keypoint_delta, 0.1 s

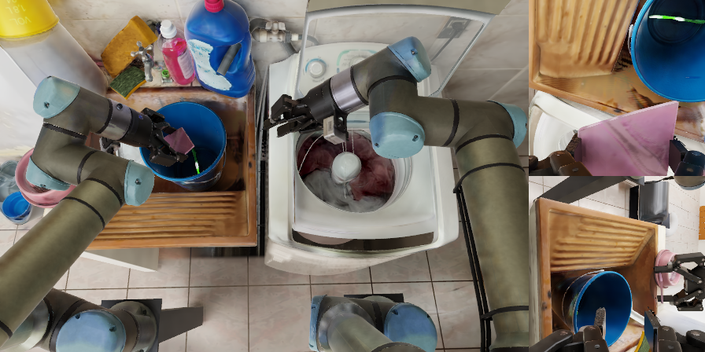R 30 668 359, -71 71 -2, -71 -71 -1, 40. L -206 772 364, 53 84 11, -35 10 93, 75. Camera 991, 1 94 34, 100 -1 0

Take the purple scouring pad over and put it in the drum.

R500500500503504500497497500 L565493500540482458497493527
